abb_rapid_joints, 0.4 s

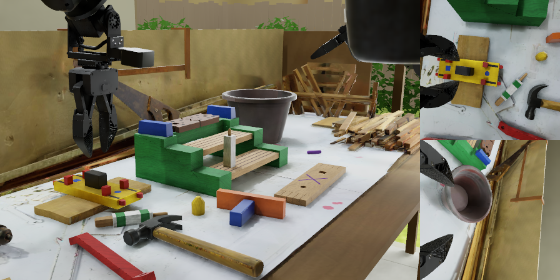R joints 3 -7 -47 -129 32 48 93, 379 -447 252, 76 30 -57, 36 -93 -1, 92. L joints -92 49 -115 -67 -36 -53 -40, 480 336 111, 3 0 -100, -12 99 -1, 40. Camera -233 945 351, 56 -79 -23, -81 -58 0
T_ROB_R: MoveAbsJ [2.6,-6.7,-47.0,-129.2,32.4,48.1,92.8], vmax, fine, tool0;
T_ROB_R: g_MoveTo 92.4;
T_ROB_L: MoveAbsJ [-92.2,48.8,-115.0,-67.1,-35.8,-52.7,-39.8], vmax, fine, tool0;
T_ROB_L: g_MoveTo 40.4;

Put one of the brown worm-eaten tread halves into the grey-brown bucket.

T_ROB_L: MoveAbsJ [-90.5,42.8,-116.2,-58.0,-42.1,-58.2,-31.0], vmax, fine, tool0;
T_ROB_L: g_MoveTo 41.0;
